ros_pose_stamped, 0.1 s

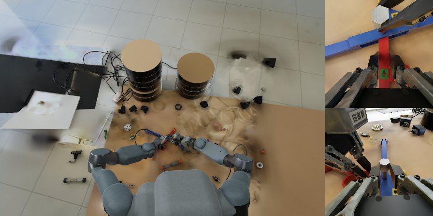R 438 8 70, 35 81 -46, 92 -40 1, 19. L 408 33 21, 35 -36 -86, -70 -71 1, 18. Camera 66 52 1517, 40 -2 -92, -5 -100 0
right_pose: {position: {x: 0.4376, y: 0.0085, z: 0.0704}, orientation: {x: -0.714, y: -0.472, z: -0.434, w: 0.281}}
right_gripper: {position: 0.0192}
left_pose: {position: {x: 0.4080, y: 0.0328, z: 0.0207}, orientation: {x: 0.894, y: -0.364, z: 0.241, w: 0.106}}
left_gripper: {position: 0.0179}

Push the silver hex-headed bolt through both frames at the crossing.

right_pose: {position: {x: 0.4341, y: 0.0012, z: 0.0626}, orientation: {x: -0.718, y: -0.473, z: -0.427, w: 0.279}}
right_gripper: {position: 0.0000}
left_pose: {position: {x: 0.4072, y: 0.0321, z: 0.0207}, orientation: {x: 0.893, y: -0.365, z: 0.238, w: 0.109}}
left_gripper: {position: 0.0000}
